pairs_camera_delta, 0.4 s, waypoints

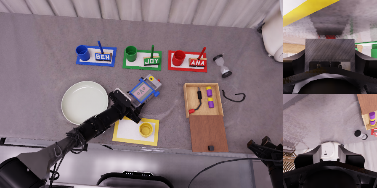R 404 156 557, 40 -37 84, -85 -50 18, 37. L -23 24 759, 59 -39 71, -72 -65 25, 70. Camera 762, 1 -35 -94

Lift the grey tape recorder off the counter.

R: position x=+0 y=+0 z=+0 rotation rx=-0.1 ry=+0.0 rz=+0.0 grip=+1 | L: position x=+5 y=-8 z=-12 rotation rx=+4.4 ry=+0.7 rz=+2.6 grip=-41
